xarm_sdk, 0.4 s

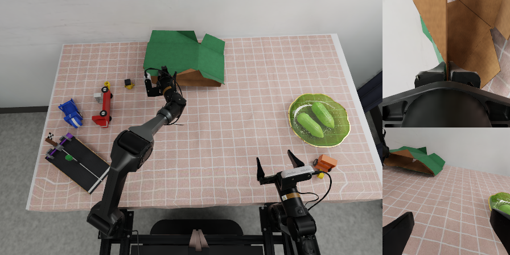R 178 -274 146, 96 11 -25, 16 -97 18, 100. L 581 124 94, 90 30 -31, -33 4 -94, 3. Camera -6 1 915, 37 0 -93, -4 -100 -2
right.set_servo_cartesian([178.3, -273.6, 145.9, 143.7, -72.3, 44.2])
right.set_gripper_position(850)
left.set_servo_cartesian([581.4, 123.6, 93.6, -108.0, 7.8, -74.1])
left.set_gripper_position(24)

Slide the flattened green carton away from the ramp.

left.set_servo_cartesian([581.2, 121.9, 94.8, -108.6, 8.0, -73.4])
left.set_gripper_position(307)
